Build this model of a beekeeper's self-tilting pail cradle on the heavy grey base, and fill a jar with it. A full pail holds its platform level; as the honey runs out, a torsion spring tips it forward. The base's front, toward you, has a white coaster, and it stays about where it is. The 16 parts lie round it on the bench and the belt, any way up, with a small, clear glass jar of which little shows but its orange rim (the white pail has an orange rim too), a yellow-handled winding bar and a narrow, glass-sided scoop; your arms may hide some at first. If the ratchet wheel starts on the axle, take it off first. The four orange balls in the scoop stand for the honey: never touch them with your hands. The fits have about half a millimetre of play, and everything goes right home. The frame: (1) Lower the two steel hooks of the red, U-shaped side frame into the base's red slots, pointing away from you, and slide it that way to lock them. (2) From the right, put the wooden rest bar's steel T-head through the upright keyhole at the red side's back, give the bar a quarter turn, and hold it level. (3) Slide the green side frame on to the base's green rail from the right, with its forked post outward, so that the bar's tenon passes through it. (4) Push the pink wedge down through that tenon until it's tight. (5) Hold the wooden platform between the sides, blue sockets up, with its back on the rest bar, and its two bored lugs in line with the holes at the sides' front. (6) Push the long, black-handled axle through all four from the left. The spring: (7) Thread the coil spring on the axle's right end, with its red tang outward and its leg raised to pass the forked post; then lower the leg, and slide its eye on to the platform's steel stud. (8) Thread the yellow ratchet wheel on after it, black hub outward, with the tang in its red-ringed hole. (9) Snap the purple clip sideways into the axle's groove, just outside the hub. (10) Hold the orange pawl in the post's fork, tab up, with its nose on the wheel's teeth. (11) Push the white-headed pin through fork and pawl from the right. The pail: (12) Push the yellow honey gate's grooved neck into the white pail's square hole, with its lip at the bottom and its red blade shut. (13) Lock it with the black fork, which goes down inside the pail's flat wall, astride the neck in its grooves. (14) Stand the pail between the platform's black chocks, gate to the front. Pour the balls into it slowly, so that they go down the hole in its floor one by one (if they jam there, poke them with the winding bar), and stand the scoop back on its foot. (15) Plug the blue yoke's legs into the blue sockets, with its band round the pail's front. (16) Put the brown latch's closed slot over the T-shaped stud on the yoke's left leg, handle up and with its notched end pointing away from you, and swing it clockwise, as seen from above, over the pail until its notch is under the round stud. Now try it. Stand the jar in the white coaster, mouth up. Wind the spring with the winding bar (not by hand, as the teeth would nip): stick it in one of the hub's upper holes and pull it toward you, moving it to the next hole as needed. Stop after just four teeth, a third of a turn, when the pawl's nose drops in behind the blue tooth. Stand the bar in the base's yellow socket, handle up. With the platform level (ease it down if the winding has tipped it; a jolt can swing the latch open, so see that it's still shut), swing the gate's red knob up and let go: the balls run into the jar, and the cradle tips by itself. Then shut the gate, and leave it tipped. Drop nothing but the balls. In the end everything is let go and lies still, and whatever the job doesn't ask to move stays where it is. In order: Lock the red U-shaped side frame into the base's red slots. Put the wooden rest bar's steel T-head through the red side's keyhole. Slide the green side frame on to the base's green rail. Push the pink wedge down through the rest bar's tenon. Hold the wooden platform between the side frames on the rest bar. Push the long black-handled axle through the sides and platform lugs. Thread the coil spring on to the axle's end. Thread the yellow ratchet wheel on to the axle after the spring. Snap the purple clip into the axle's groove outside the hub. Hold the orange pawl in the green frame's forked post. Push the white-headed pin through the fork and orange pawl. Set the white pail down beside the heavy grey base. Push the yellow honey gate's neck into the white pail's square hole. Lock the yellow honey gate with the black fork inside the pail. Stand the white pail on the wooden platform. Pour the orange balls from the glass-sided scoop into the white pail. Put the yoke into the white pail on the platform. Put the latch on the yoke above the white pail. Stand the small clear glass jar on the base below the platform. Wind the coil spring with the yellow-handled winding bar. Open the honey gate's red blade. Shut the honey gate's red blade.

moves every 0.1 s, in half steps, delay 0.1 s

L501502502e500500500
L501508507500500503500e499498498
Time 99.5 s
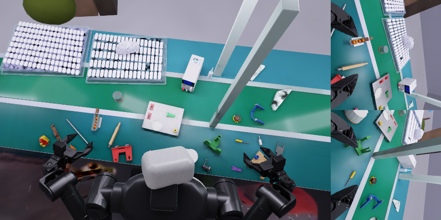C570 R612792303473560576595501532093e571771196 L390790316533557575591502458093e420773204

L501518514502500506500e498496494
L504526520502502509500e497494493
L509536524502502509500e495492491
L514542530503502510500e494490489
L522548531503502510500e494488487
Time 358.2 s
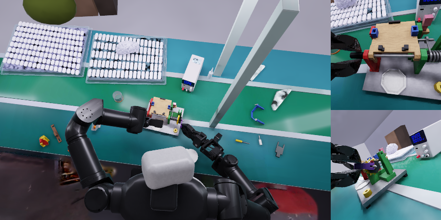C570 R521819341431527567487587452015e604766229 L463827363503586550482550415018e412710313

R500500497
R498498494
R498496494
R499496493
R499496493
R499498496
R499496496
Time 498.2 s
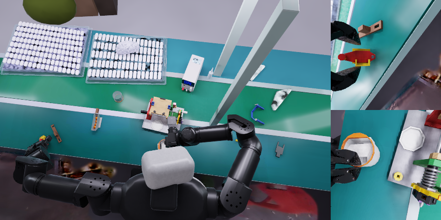C570 R508833311500600501600499506003e586732303 L300844322468579552415501447053e368727258

R502504496 L497500497500500500460
R502504496 L499500498500500500460
R502504496 L499500498500500500460
R502504496 L499500498500500500460
R502504496 L499488498
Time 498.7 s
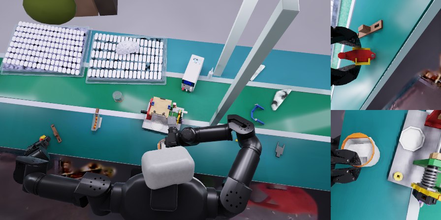C570 R508833311500600501600499506003e586732303 L300844322469579553415501447042e368726257

R502504496 L499476498
R502504496 L497466500
R502504496 L498466504
R502504496 L499474506
R502504496 L499486506
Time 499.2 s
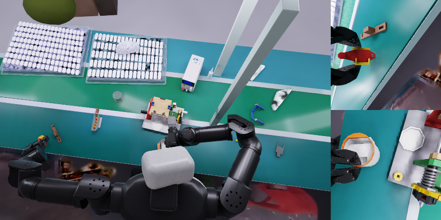C570 R508833311500600501600499506003e586732303 L300839321469579552415501447042e366722254

R502504496 L500494503
R502504496
R502504496
R502504496
R502504496
R502504496
R502504496
R502504496
R502504496
R502504496
R502504496
R502504496
R502504496 L503496503e499498498
R502504496 L508484509502500493490e498492494
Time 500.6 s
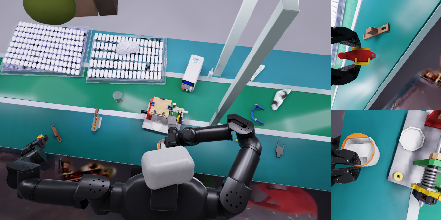C570 R508833311500600501600499506003e586732303 L300838322468579553415501447042e366721252

R502504496 L516468520506502485490e497486487
R502504496 L521450529511502481490e495482478
R502504496 L526436533514500476490e496482470
R502504496 L541428531516502469490e496484460
R502504496 L554424528518502465490e496492454
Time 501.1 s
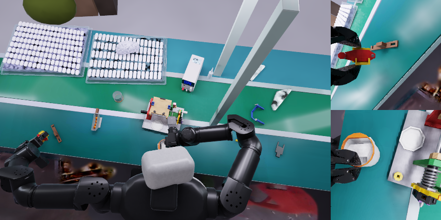C570 R508833311500600501600499506003e586732303 L307828327483580558416519450042e365718247

R502504496 L564422522520502461490e500502449
R502504496 L578422520522504457490e503514449
R502504496 L583424517523504456490e506524454
R502504496 L588428516525506454490e509532460
R502504496 L589432515524508457490e509538467
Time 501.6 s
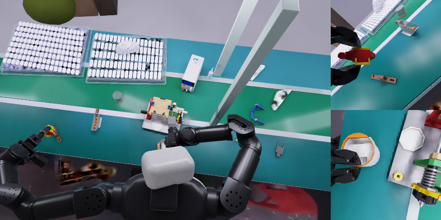C570 R508833311500600501600499506003e586732303 L326809331514570570428556459042e365720236

R502504496 L580440513521506462490e510540474
R502504496 L571450512518506468490e511536481
R502504496 L557460510515506475490e508530488
R502504496 L535476505509504485490e505518493
R502504496 L514490501503502495490e503508497
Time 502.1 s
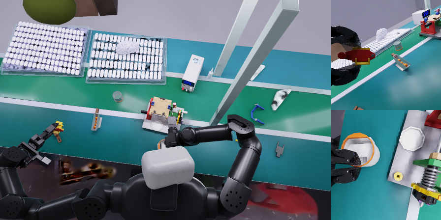C570 R508833311500600501600499506003e586732303 L344797333536550578446580474042e367728230

R502504496 L504496502
R502504496
R502504496
R502504496
R502504496
R502504496
R502504496
R502504496
R502504496
R502504496
R502504496
R502504496
R502504496
R502504496 L503502503e498498504
R502504496 L514504511495506504490e496492514
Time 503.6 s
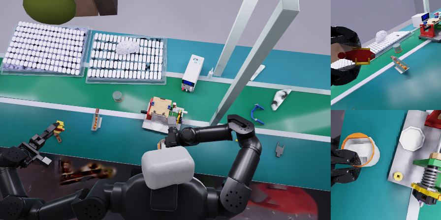C570 R508833311500600501600499506003e586732303 L345796334537549579447581475042e367728232

R502504496 L529510520489514509490e491482528
R502504496 L546512532486524514490e490474544
R502504496 L561520538482530519490e488466558
R502504496 L574526541478536523490e490460570
R502504496 L585534539476542527490e495454583
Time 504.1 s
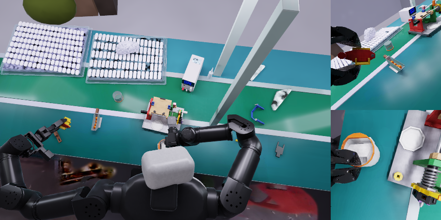C570 R508833311500600501600499506003e586732303 L357799342544564563431569477042e366722243

R502504496 L593542533474548531490e501452594
R502504496 L600552522471552534490e509452603
R502504496 L604556514471556537490e521454612
R502504496 L607560501470558540490e533454617
R502504496 L595564487470560542490e546456617
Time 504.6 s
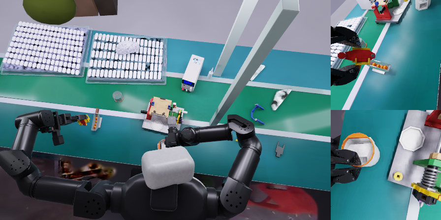C570 R508833311500600501600499506003e586732303 L379810347542586528410544497042e368712265

R502504496 L592566474471562541490e560464619
R502504496 L582570462471566541490e572472617
R502504496 L572568452474566541490e582478611
R502504496 L562564450477566542490e593486602
R502504496 L553558444477566539490e601494593
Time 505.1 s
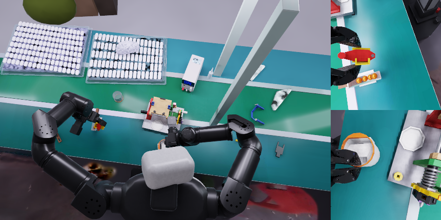C570 R508833311500600501600499506003e586732303 L400826340511599491410514542042e385703293

R502504496 L541552446479564538490e606502584
R502504496 L531544449482562535490e608506573
R502504496 L526538453484558531490e606510558
R502504496 L520532458486554527490e602514546
R502504496 L515526465489550524490e596514536
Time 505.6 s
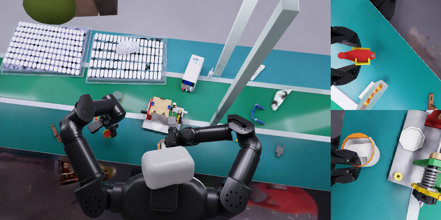C570 R508833311500600501600499506003e586732303 L410837328470593480445500584042e412704312

R502504496 L512520470491546520490e585514526
R502504496 L511516476491540518490e573514518
R502504496 L508512481493532513490e558514512
R502504496 L504508486495522509490e543510506
R502504496 L499504493498512507490e525506503
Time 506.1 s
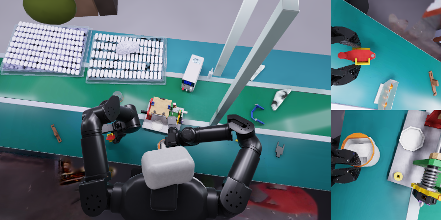C570 R508833311500600501600499506003e586732303 L413840323453587486474501596042e429707317

R502504496 L499502498500506503490e511504501
R502504496 L497502497
R502504496 L496502498
R502504496
R502504496
R502504496
R502504496
R502504496
R502504496
R502504496
R502504496
R502504496
R502504496
R502504496
R502504496 L500504500
R502504496 L500508500
R502504496 L501510502
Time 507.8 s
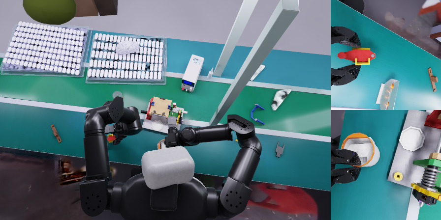C570 R508833311500600501600500506003e586732303 L413842322451586487476501597042e431708318

R502504496 L501510504e477524498
R502504496 L501508504e472526497
R502504496 L506510498
R502504496 L506508501499498498490
R502504496 L503506503
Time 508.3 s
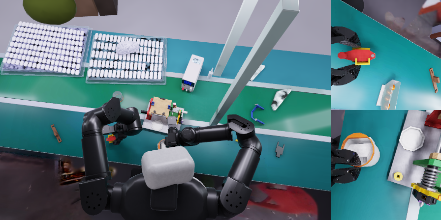C570 R508833311500600501600500506003e586732303 L412844322451586487476501597042e428712317

R502504496 L503506503
R502504496 L503508503e487520497
R502504496 L503508503e485522497
R502504496 L504508499
R502504496 L506506501
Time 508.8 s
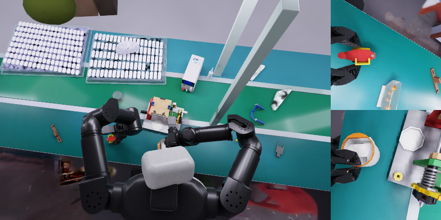C570 R508833311500600501600500506003e586732303 L412846322451586487476501597042e426715317

R502504496 L503506503
R502504496 L503506503
R502504496 L504504502e495514497
R502504496 L504504502e493514498
R502504496 L504504502
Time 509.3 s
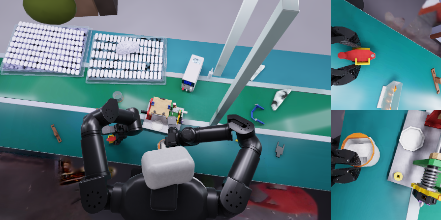C570 R508833311500600501600500506003e586732303 L412846322451586486476502597042e426716317

R502504496 L504504502
R502504496 L504504502
R502504496 L504504502
R502504496 L504504502
R502504496 L504504502
R502504496 L504504502
R502504496 L504504502
R502504496 L504504502
R502504496 L504504502
R502504496 L504504502
R502504496 L504504502500500500514
R502504496 L504504502500500500510
R502504496 L504504502500500500509
R502504496 L504500505
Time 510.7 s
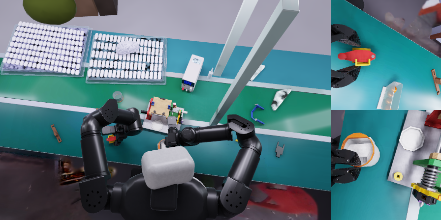C570 R508833311500600501600500506003e586732303 L412847322451586486475502597050e425717317

R502504496 L504498505
R502504496 L503498503
R502504496
R502504496 L508488504
R502504496 L514478504
R502504496 L519472508
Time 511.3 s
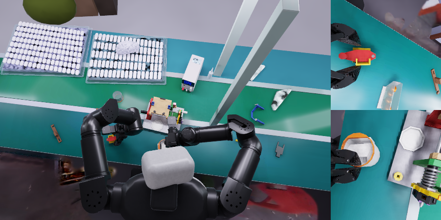C570 R508833311500600501600500506003e586732303 L413846322451586486475502597051e426717317

R502504496 L519472508
R502504496 L521472506
R502504496 L517476505e492492499
R502504496 L518476506e490492498
R502504496 L518476503
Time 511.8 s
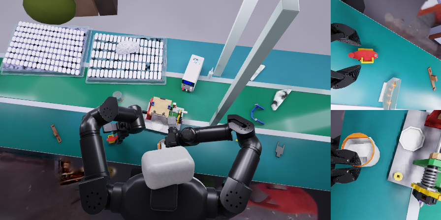C570 R508833311500600501600500506003e586732303 L416839323450586486476501597051e426713317

R502504496 L519474505
R502504496 L518472506
R502504496 L518472506
R502504496 L515476506
R502504496 L511486504
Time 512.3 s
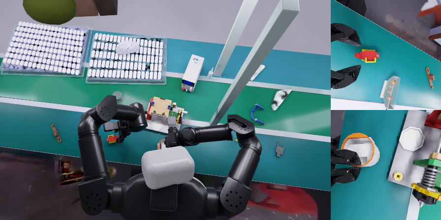C570 R508833311500600501600500506003e586732303 L419834324451586486475501597051e426709317

R502504496 L506494501
R502504496 L504498499
R502504496 L504498499
R502504496 L504498499
R502504496
R502504496
R502504496
R502504496
R502504496
R502504496
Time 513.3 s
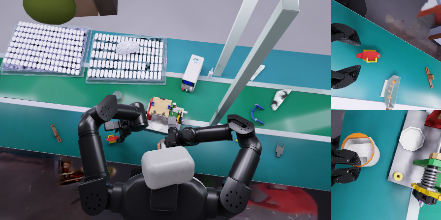C570 R508833311500600501600500506003e586732303 L420832324451586486475502597051e425709317

R502504496
R502504496
R502504496 L503504503500500497500e493500498
R502504496 L511512504502500490500e478502495
R502504496 L523526507506498479500e454506491
R502504496 L534534511509496470500e434510482
R502504496 L546534519513494462500e416512473
R502504496 L558528530518492455500e402516461
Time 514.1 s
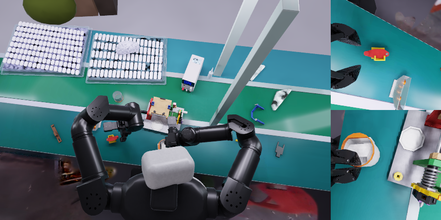C570 R508833311500600501600500506003e586732303 L426837328465593491475500597051e416710314

R502504496 L562514545525492451500e393518447
R502504496 L562494561531490449500e388516434
R502504496 L555468574535490448500e389516420
R502504496 L540440588542490450500e392514407
R502504496 L521414593546488455500e400512398
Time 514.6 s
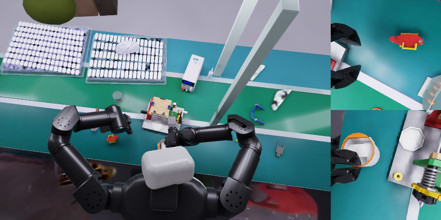C570 R508833311500600501600500506003e586732303 L442834347512597521465484592051e389714296

R502504496 L500392595550488460500e412510391
R502504496 L480374590550488467500e424506387
R502504496 L462366574550488475500e438504388
R502504496 L455366559548492479500e450500394
R502504496 L453378541541494484500e463498404
